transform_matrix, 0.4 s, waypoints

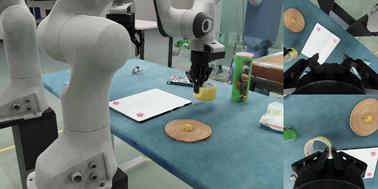R 548 -115 83, -1 0 -100, -100 2 1, 8. L 347 94 212, 0 0 -100, -62 78 0, 85. Camera -265 -823 449, 56 75 -35, 80 -60 0
right matrix: -0.017 -1.000 -0.005 0.548 -1.000 0.017 -0.002 -0.115 0.002 0.005 -1.000 0.083; gripper: 0.008
left matrix: -0.784 -0.621 -0.001 0.347 -0.621 0.784 0.002 0.094 0.000 0.003 -1.000 0.212; gripper: 0.085

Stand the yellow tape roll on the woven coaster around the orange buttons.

right matrix: -0.017 -1.000 0.000 0.411 -1.000 0.017 0.001 -0.194 -0.001 0.000 -1.000 0.091; gripper: 0.000
left matrix: -0.784 -0.621 -0.002 0.347 -0.621 0.784 0.002 0.094 0.000 0.003 -1.000 0.212
